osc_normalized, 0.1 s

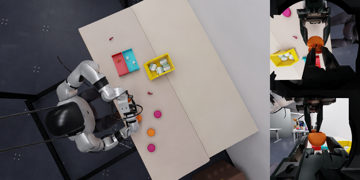R 257 -25 153, 16 95 25, 99 -17 3, 49. L 250 -10 175, 4 -15 -99, -98 19 -7, 16. Camera 290 -60 1077, 3 8 -100, 92 -40 0

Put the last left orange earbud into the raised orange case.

[0.003, 0.000, -0.002, 0.000, -0.001, -0.005, 0.86, 0.000, 0.000, 0.000, -0.005, 0.000, 0.000, 0.28]
